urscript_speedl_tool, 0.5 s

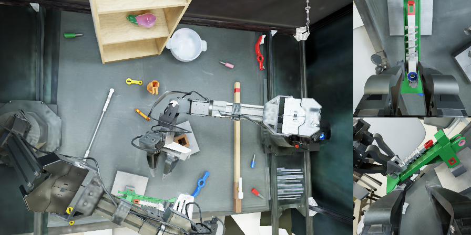R 132 705 -126, -18 26 -95, -72 62 31, 28. L 144 704 -221, -13 99 8, 28 -4 96, 17. Camera 850, 25 96 7, 97 -26 0

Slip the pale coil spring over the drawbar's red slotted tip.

speedl(in_tool([0.000, 0.000, 0.000, 0.00, 0.00, 0.00]), a=5) # right
rq_move(139) # right
speedl(in_tool([-0.001, -0.002, 0.013, 0.00, 0.00, 0.00]), a=5) # left
rq_move(236) # left
